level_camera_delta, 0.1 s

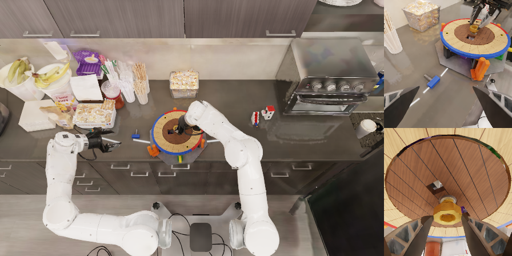R -87 1119 673, -48 86 19, -38 0 -93, 36. L -394 1060 581, 62 61 49, 61 0 -79, 77. Camera 1234, 0 86 51, 100 1 0

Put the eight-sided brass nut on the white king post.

R504499498499500499464 L500500500500500500501
